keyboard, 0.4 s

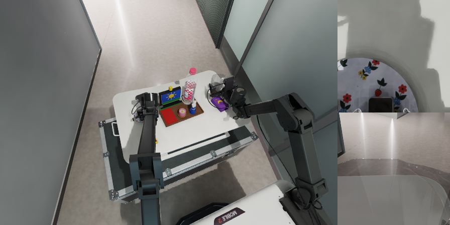R 292 645 655, -37 9 93, 93 0 37, 87. L -128 688 471, -31 76 57, 88 0 48, 30. Camera 709, 0 83 56, 100 0 0

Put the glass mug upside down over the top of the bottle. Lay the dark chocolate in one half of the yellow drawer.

R> x3 L> x4
